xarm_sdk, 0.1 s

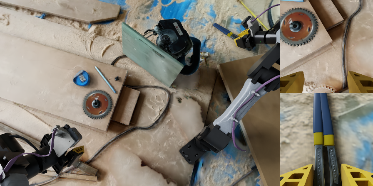R 254 -688 -5, 67 11 -74, 16 -99 0, 29. L 283 156 178, 5 -60 -80, -99 -10 1, 47. Camera 149 -9 770, 22 -16 -96, -61 -79 -1
right.set_servo_cartesian([254.2, -688.1, -4.7, 179.7, -42.7, 9.7])
right.set_gripper_position(268)
left.set_servo_cartesian([283.2, 156.1, 177.6, 179.2, -37.2, -83.8])
left.set_gripper_position(434)

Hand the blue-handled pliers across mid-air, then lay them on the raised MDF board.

right.set_servo_cartesian([250.9, -683.4, 21.7, 179.1, -42.0, 10.0])
right.set_gripper_position(185)
left.set_servo_cartesian([283.2, 156.1, 177.7, 179.1, -37.2, -83.8])
left.set_gripper_position(441)
